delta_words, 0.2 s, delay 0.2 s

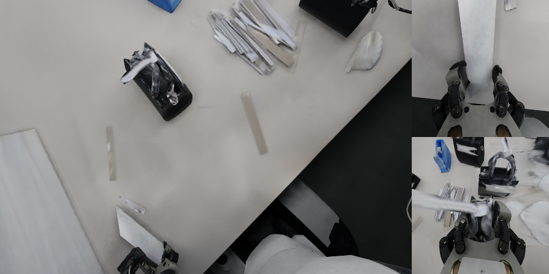R 372 620 478, -66 49 57, 66 0 76, 49. L -139 818 -298, -33 92 22, 61 3 79, 53. Camera 853, 0 100 7, 100 0 0

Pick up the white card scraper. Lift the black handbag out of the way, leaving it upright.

R right 3 down 8 away 6 tipaway 1 cw 1 tipleft 1 close 6 L right 1 away 6 ccw 3 close 6
